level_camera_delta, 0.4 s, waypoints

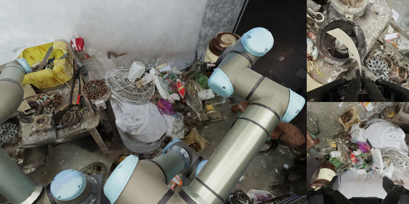R 261 588 552, -5 88 48, -100 -2 -6, 88. L -826 904 594, -9 99 -13, -48 -16 -86, 4. Camera 1002, 0 83 56, 100 0 0

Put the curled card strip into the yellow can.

L500464497500500500496
